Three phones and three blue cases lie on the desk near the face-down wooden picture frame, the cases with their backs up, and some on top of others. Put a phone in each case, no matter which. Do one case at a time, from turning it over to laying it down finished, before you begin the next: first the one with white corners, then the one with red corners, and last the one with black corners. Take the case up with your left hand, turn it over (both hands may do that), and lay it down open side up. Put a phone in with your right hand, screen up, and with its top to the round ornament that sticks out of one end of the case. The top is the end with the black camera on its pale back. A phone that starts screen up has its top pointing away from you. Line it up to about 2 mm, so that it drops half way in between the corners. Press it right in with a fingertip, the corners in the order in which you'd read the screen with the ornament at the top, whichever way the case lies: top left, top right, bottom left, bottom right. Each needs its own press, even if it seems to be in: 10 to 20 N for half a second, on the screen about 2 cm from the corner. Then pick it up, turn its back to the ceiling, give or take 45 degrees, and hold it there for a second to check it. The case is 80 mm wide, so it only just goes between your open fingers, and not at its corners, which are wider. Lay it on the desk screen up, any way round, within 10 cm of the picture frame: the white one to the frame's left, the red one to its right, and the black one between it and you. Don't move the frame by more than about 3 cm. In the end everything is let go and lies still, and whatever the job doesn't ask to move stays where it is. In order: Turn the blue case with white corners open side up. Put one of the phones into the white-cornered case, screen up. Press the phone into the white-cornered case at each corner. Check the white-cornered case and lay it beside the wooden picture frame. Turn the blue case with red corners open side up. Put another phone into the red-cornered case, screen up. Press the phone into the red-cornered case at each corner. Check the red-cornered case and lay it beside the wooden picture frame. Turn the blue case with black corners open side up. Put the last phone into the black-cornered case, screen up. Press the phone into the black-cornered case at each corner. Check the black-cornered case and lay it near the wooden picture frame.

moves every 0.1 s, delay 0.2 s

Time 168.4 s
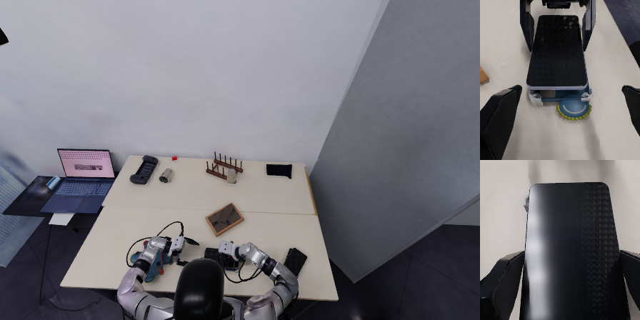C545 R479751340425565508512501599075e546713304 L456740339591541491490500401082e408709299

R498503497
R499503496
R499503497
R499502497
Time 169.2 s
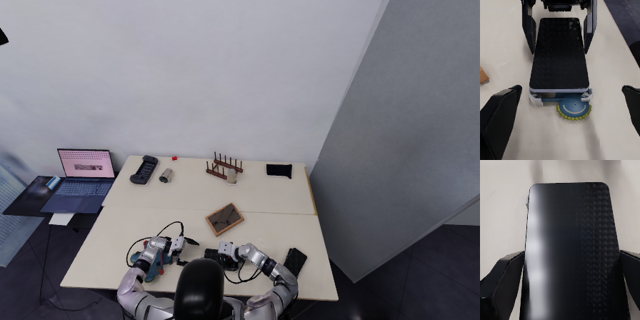C545 R479752339425565507511502599075e545713304 L456740339591541491490500401082e408709299

hold
R500501499500499499490
R500503499
R500504499
R500504501
R500504501
R500504500
R500504500
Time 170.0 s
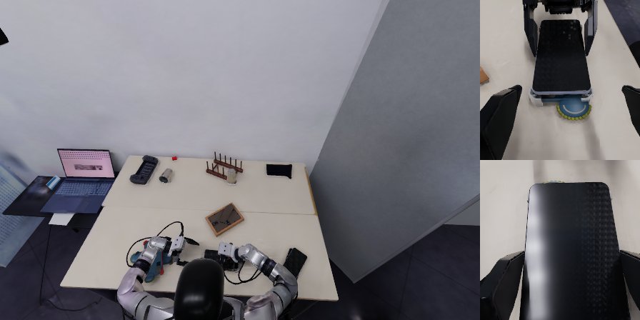C545 R479753339425566507510502599075e545714304 L456740339591541491490500401082e408709299

R501503500
R501502500
hold
hold
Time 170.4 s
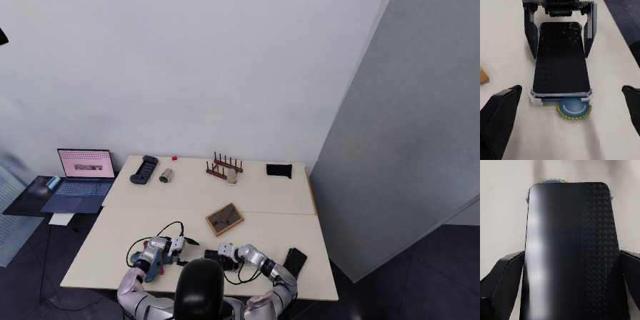C545 R479754339425565507510502599075e545714304 L456740339591541491490500401082e408709299

R501501500500500500514
R501501500500500500508
R501501501500500500506
R502502501
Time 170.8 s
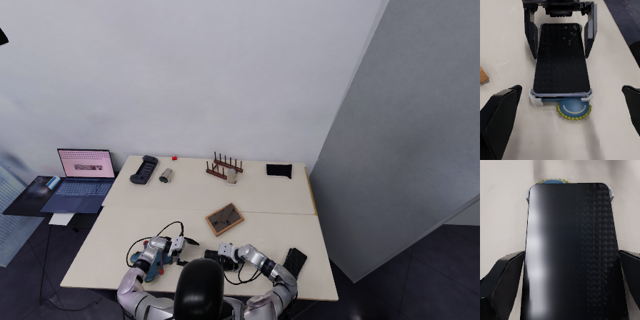C545 R478754339424565507510502599078e545714304 L456740339591541491490500401082e408709299

hold
hold
R500496500
R500492500
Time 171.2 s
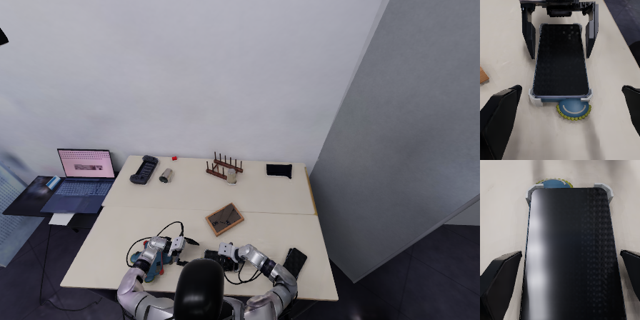C545 R479754339424565507510502599082e545714304 L456740339591541491490500401082e408709299

R497483499500499499500
R494474499499499498500
R489469497498497494460
R485468494497495490460
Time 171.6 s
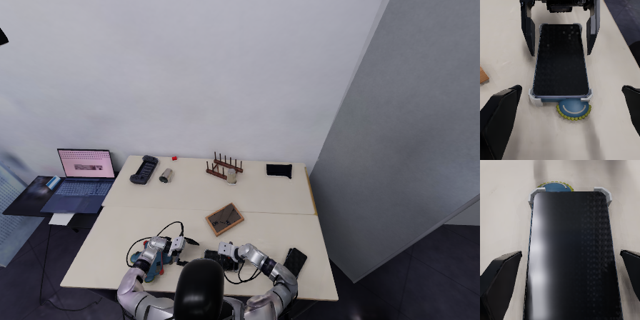C545 R478751339426567506509501600082e545712306 L456740339591541491490500401082e408709299

R481478492497493485460
R480490490496493482460
R484508491497494481463
R491518495498497483480
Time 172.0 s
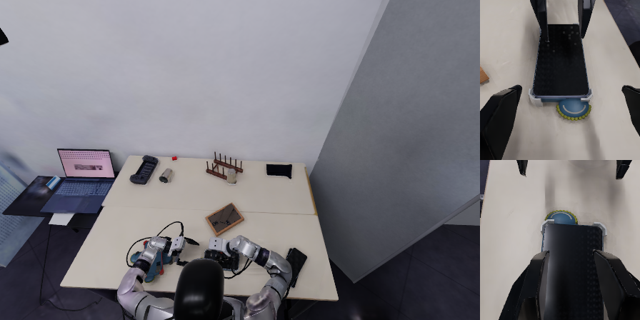C545 R472740338434575500501501600028e539706315 L456740339591541491490500401082e408709299

R494519498500498486500
R497513501502499491500
R498510502502500493500
R498509503502500495500
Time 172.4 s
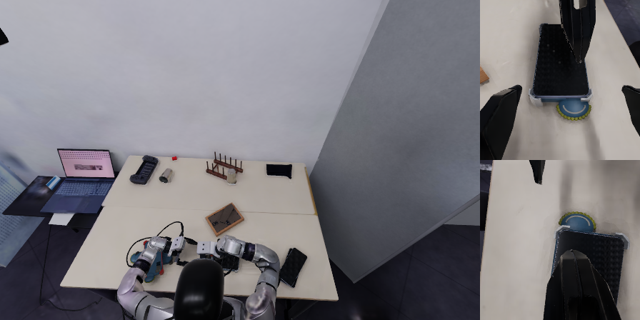C545 R467745335449586494495504600000e529703321 L456740339591541491490500401082e408709299

R497508503502499495500
R497507504503499495500
R496506503503499496500
R497507503503500496500
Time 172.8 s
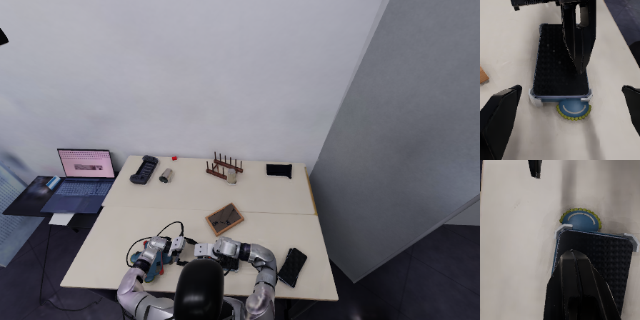C545 R466748334455589494494504600000e525703322 L456740339591541491490500401082e408709299

R498505503502500497500
R499502503
R499500504
R498498503
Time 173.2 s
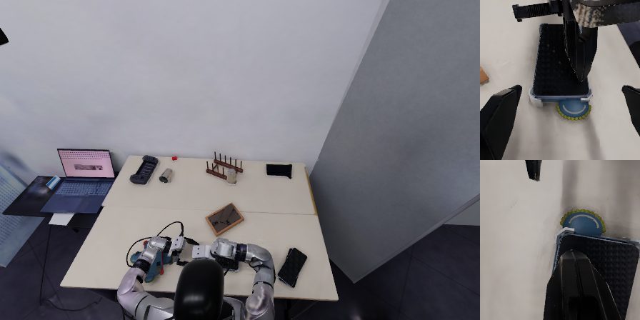C545 R465751334458591494493503600000e523703322 L456740339591541491490500401082e408709299

R498498503
R498498503
R499498503
R499498502
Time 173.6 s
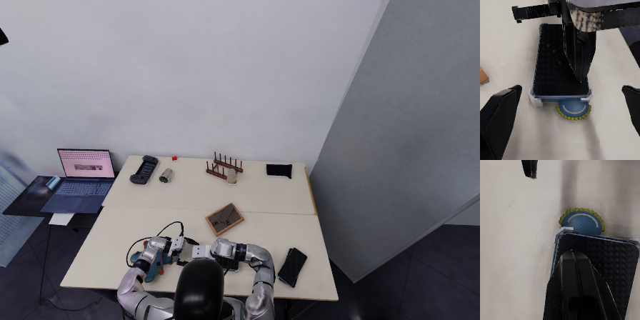C545 R465751334459591495493503600000e522703322 L456740339591541491490500401082e408709299

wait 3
R500503500
R500507500
R500510500
R500512500
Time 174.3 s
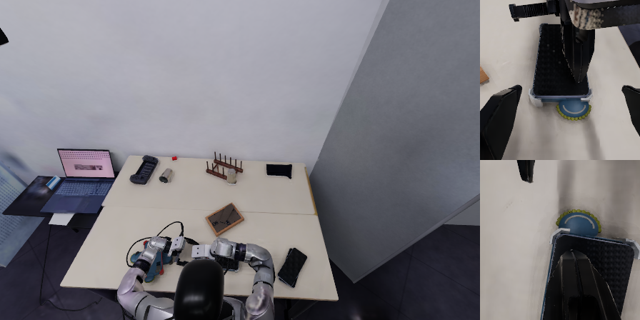C545 R465751335459591496493501600000e522703322 L456740339591541491490500401082e408709299

R503512499499501499500
R506512498498501498500
R507511497498501497500
R509512497498502496500
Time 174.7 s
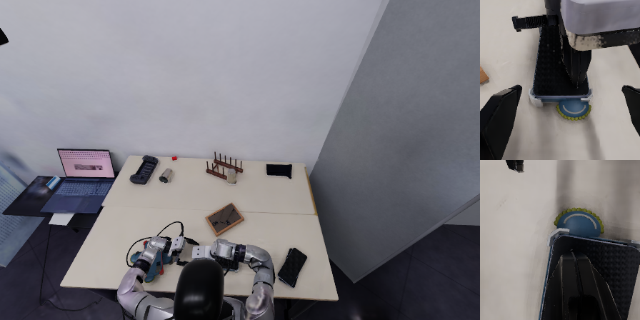C545 R465754335459591496493501600000e522705322 L456740339591541491490500401082e408709299

R512513496497503495500
R513514495497503495500
R514515495496503495500
R514515495496503495500
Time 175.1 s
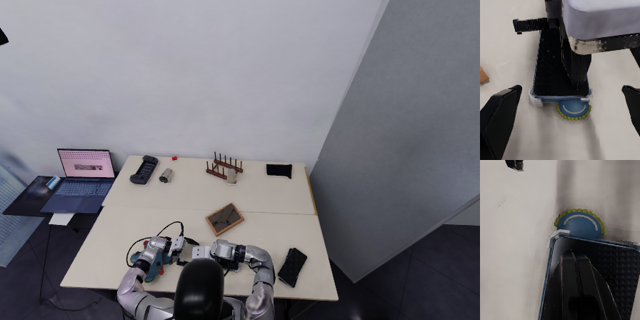C545 R465754335458591496492501600000e522705321 L456740339591541491490500401082e408709299

R514514495496503495500
R513514495496503495500
R513514495496503495500
R513513495496503495500
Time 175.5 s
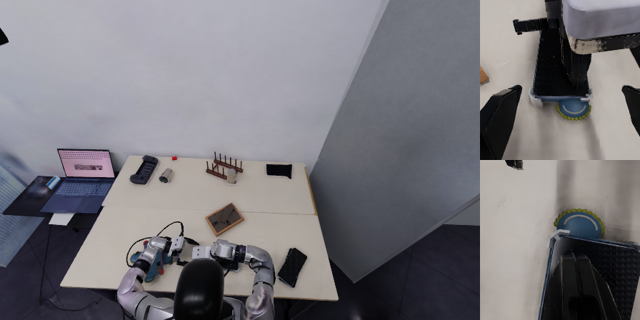C545 R465754335458591496492501600000e522705321 L456740339591541491490500401082e408709299

R513513495496503495500
R513513495496503495500
R513513495496503495500
R513513495496503495500
R513514495496503495500
R513513495496503495500
R513513495496503495500
R513513495496503495500
R511511496497503496500
R508508497497502497500
R505504498498501498500
R502502498499501499500
R501497499
R500492499499500500500
R500489507
R500487515
R503493525
R505500528
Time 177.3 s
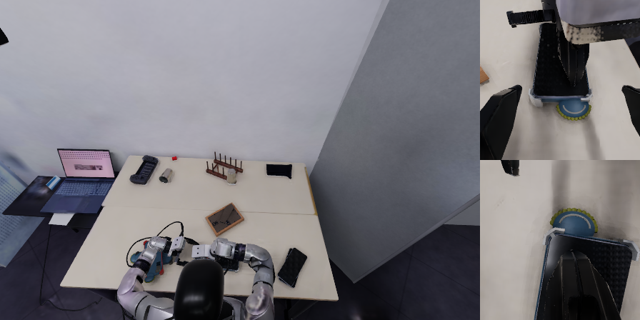C545 R465752337459591497492500600000e522703322 L456740339591541491490500401082e408709299

R504503522
R503506513
R502509506
R501510504
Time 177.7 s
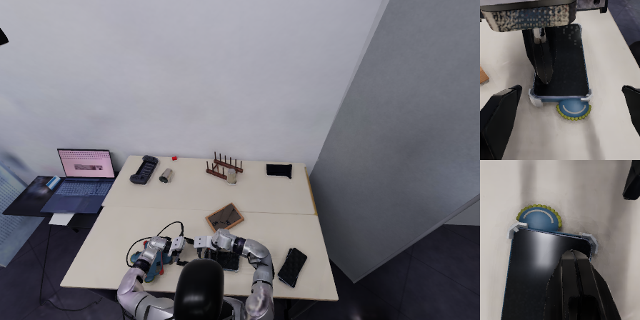C545 R466751345458591496493501600000e520700324 L456740339591541491490500401082e408709299

R501510501
R504511499499501498500
R506511498499501498500
R507511497498502498500
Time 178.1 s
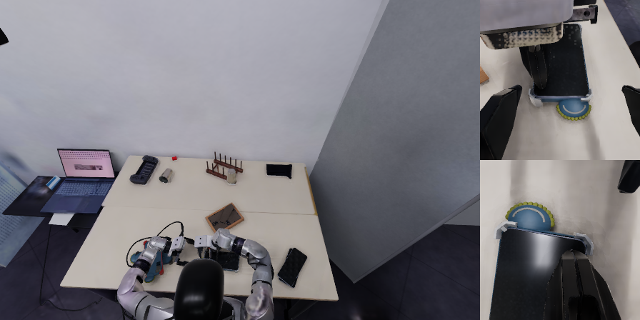C545 R466753347458591496493501600000e520701323 L456740339591541491490500401082e408709299

R509512496497502497500
R510512496497502496500
R512514495497503496500
R513516495497503495500
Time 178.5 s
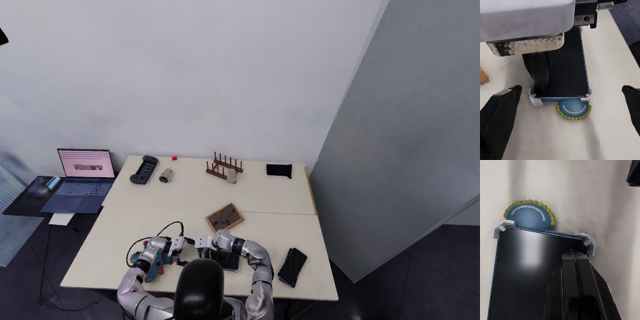C545 R466754346459591496493501600000e520701323 L456740339591541491490500401082e408709299

R512515495496503496500
R512514495496503496500
R511514495496503496500
R511514495496503496500
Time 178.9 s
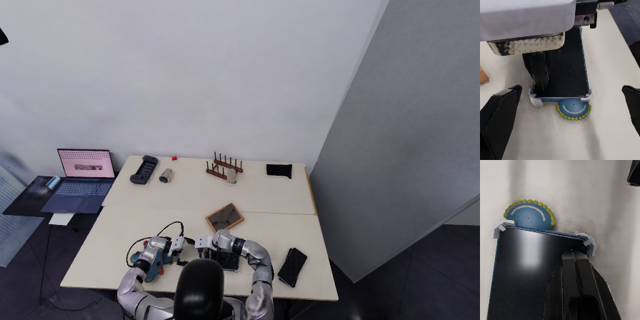C545 R466754346458591496492501600000e520701323 L456740339591541491490500401082e408709299

R511514495496503496500
R511514495496503496500
R511514495497503496500
R511514495497503496500
R511514495497503496500
R511514495496503496500
R511514495496503496500
R511514495497503496500
R509511496497502496500
R506508496498502497500
R504504498498501498500
R501500499499501499500
R501496498499500500500
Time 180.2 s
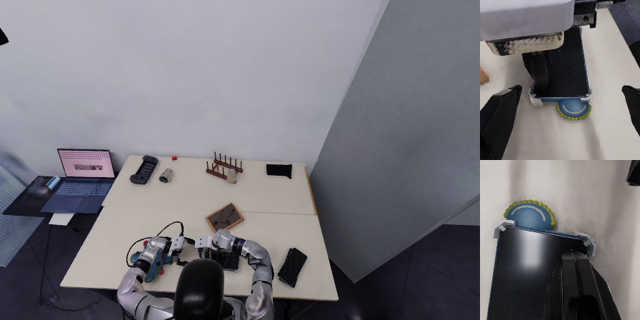C545 R466754346458591496492501600000e520701323 L456740339591541491490500401082e408709299

R501491499
R510489495
R519488491
R529493484
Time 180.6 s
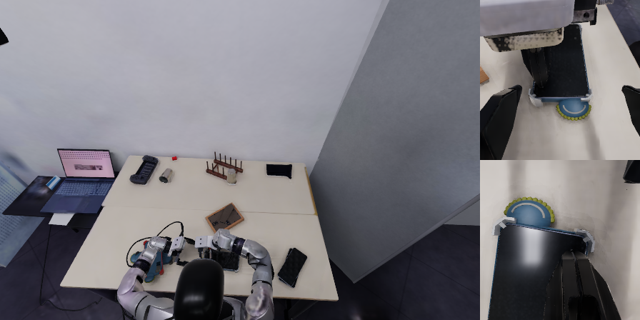C545 R467753347460591497493500600000e521700323 L456740339591541491490500401082e408709299

R532497479
R531499479
R531499480
R532499480
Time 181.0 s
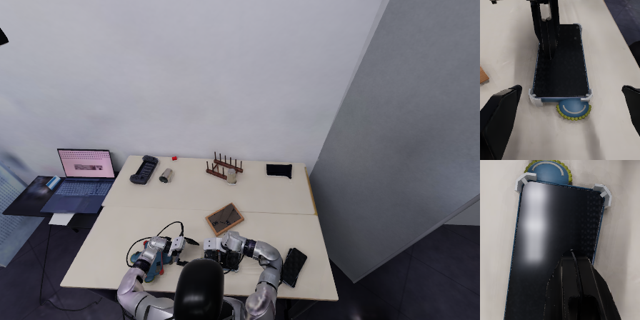C545 R478751342460592497494501600000e532699321 L456740339591541491490500401082e408709299

R532499480
R528500481
R524501483
R519501486
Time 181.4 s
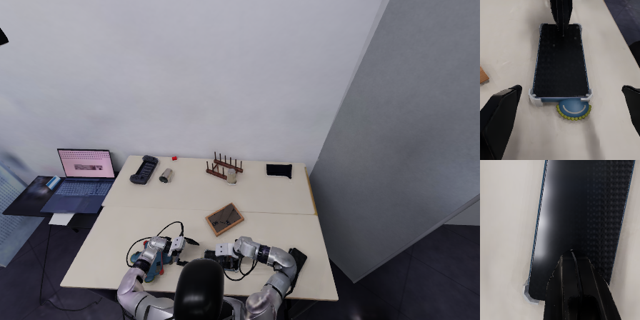C545 R491751336460592496494501600000e544698315 L456740339591541491490500401082e408709299

R511504491
R506508494
R503510497
R504510498
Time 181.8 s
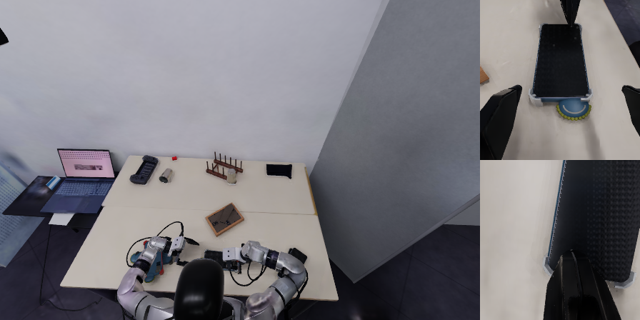C545 R496752332459591495493502600000e550697310 L456740339591541491490500401082e408709299

R506510499
R506510496498502499500
R508511495497502497500
R510513494496503496500
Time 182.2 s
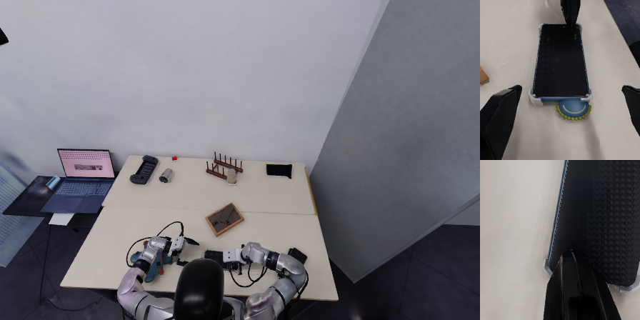C545 R496754332458590496492501600000e550698309 L456740339591541491490500401082e408709299

R512514493496503496500
R513514492495504496500
R512514491495504496500
R512513492495504496500
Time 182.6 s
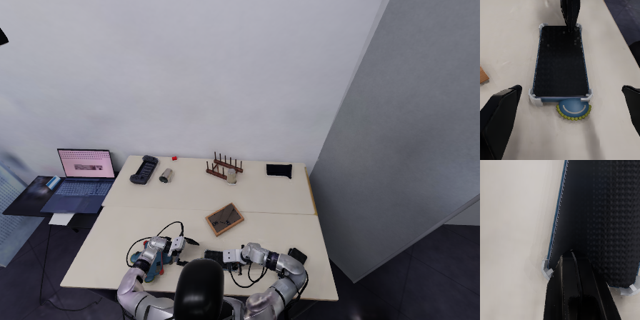C545 R496755332457590496491500600000e550698309 L456740339591541491490500401082e408709299

R512513492495504496500
R512513492495504496500
R512513492495504496500
R512513492495504496500
R512513492495504496500
R512512492495504496500
R512512493496504496500
R512513492496504496500
R512513492495504495500
R512512492495503495500
R512512493495504496500
R512512493496504496500e502507495
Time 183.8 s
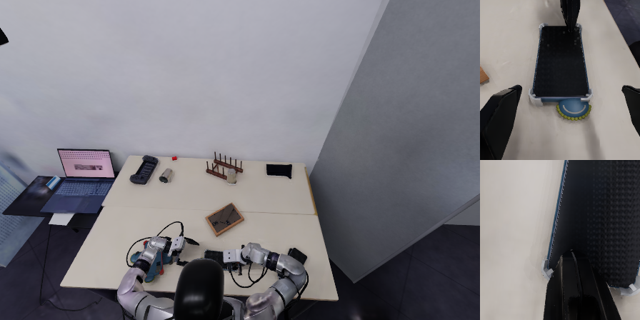C545 R496755332457590496492500600000e550698309 L456740339591541491490500401082e408709299

R512512493496504496500
R509509494497503496500
R506507495497502497500
R504503496497501498500
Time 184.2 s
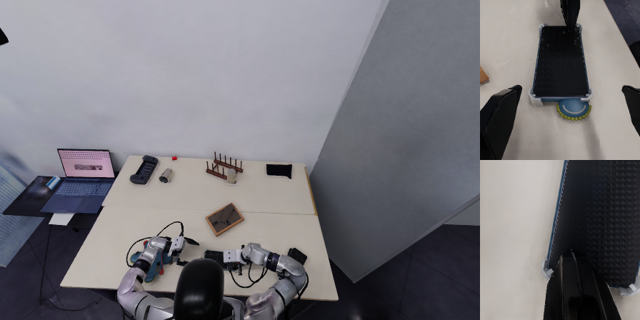C545 R496755332457590497492500600000e550699308 L456740339591541491490500401082e408709299

R502498497498501499500
R503493503
R503489508
R503490520
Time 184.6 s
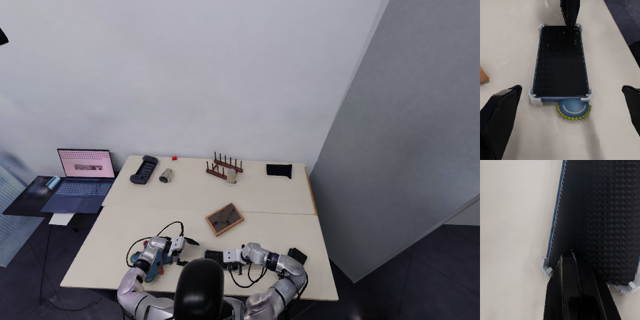C545 R497754332459591497492500600000e550699309 L456740339591541491490500401082e408709299

R504495525
R504499524
R505505516
R505509511
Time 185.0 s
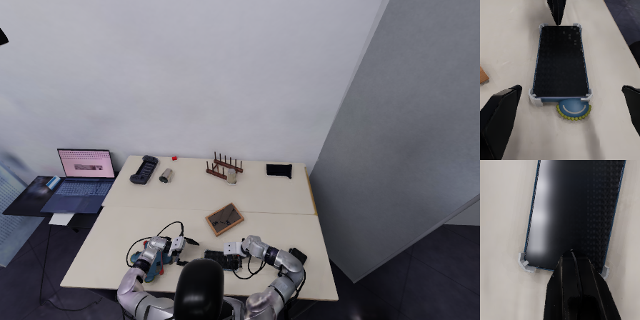C545 R497751339458591496493501600000e548697311 L456740339591541491490500401082e408709299

R503511506
R503511502
R505511498
R506510497498501499500
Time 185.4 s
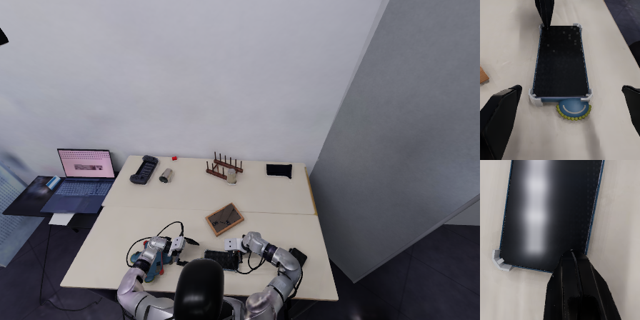C545 R498753343458591496493501600000e546698313 L456740339591541491490500401082e408709299

R506509497498501498500
R508511495497502497500
R510513494497503497500
R511514493496503496500
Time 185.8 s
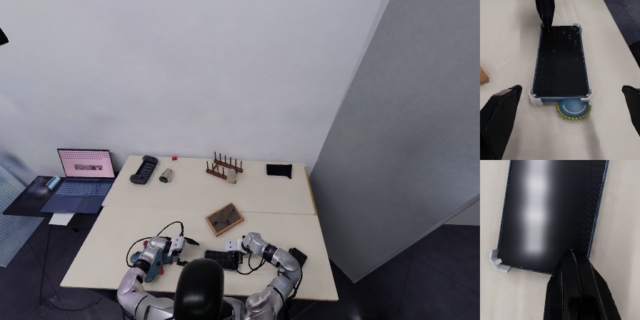C545 R498755343458591496492501600000e546699312 L456740339591541491490500401082e408709299

R511514492496503496500
R510514493496503496500
R510513494496503497500
R510513494496503497500
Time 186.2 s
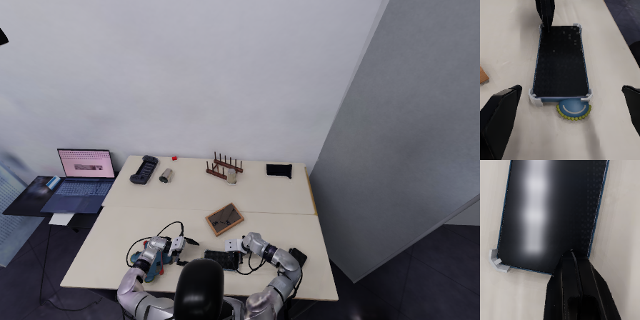C545 R498755343458591496491501600000e546699312 L456740339591541491490500401082e408709299

R510513494496503497500
R510513493497504496500
R510513493497504496500
R510513494497504496500
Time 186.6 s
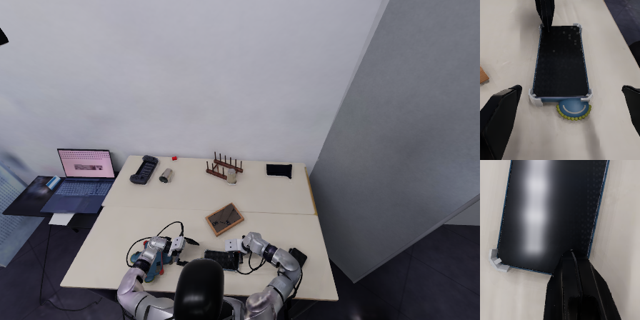C545 R498755343457590495491501600000e546699312 L456740339591541491490500401082e408709299

R510513494496503497500
R510513494496503497500
R510513493496503497500
R510513493496504496500
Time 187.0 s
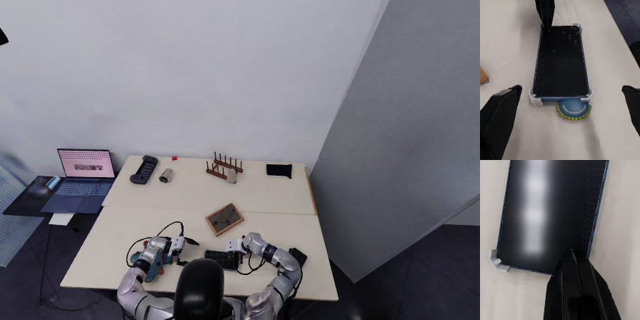C545 R498755343458590496491501600000e546699312 L456740339591541491490500401082e408709299

R510513493496504496500
R508510495497503497500 L505502500500500501500
R505506497498502498500 L510503500500500502500
R503501498498502499500 L514505499500501504500
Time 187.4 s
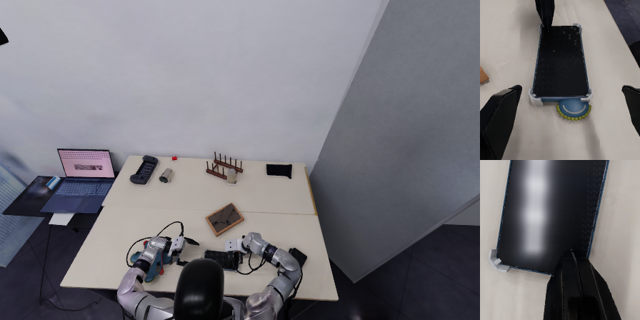C545 R498755343458590496491501600000e546699312 L456740340591541491490500401082e408709299

R502496498499502499500 L516506498500501504500
R502489499499502501500 L518506498500501504500
R502481500499502502500 L520507498500500504500
R504469504498503508540 L522507499500500505500
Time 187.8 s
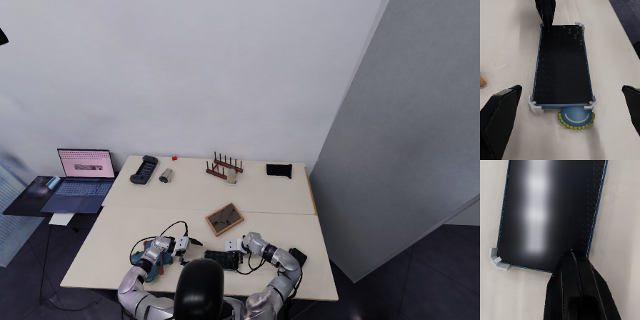C545 R498754343459591496492501600000e547698312 L460742340589544491490500401082e408709300

R507463506496504511540 L523508498500501505500
R505471505497503510533 L516506498500501504500
R506470507497504513514 L515507498500500504500
R509465507497506515500 L517507499500500504500
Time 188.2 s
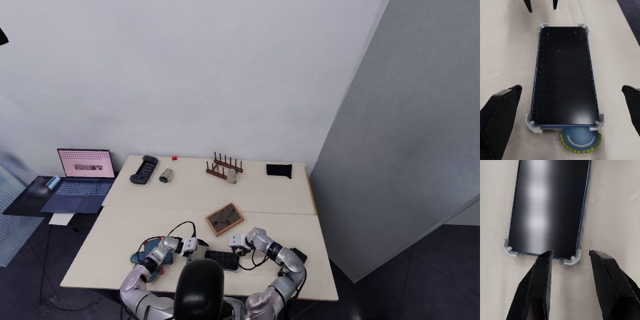C545 R500745345453588496495502600035e549694311 L467744339587549491490500401082e409710301

R511467507497506515500 L517505499500501504500
R512471503497508517500 L519506499500501505500
R516473501498510519500 L521508499500500505500
R521481496500514519500 L523508498500500505500
